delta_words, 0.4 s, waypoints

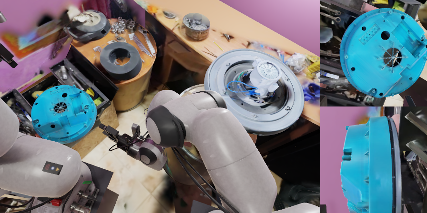R -217 929 347, -87 2 49, 2 100 -1, 84. L -526 619 478, 20 98 -8, 89 -22 -39, 83. Camera 1110, 7 89 46, 100 -8 0

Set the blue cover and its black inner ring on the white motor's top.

R left 43 down 20 away 21 cw 2 tipleft 1 open 1 L left 2 down 2 away 1 tipaway 0 close 1
